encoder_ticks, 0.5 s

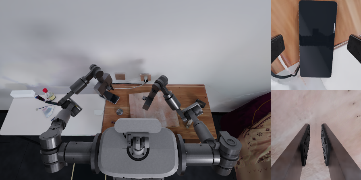R joints 150 -94 -126 -79 41 119 -15, 437 -65 74, 6 15 -99, 91 -42 -1, 15. L joints -137 -78 140 -82 -55 100 66, 546 255 68, -10 -20 -97, -90 44 0, 93. Camera -123 -4 1251, 51 3 -86, 2 -100 -2
3756,974,620,1149,2509,3405,1881,15,491,1161,3645,1112,1424,3187,2794,93

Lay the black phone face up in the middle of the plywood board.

3751,1130,688,1109,2537,3483,1756,13,488,1153,3641,1145,1413,3172,2842,94
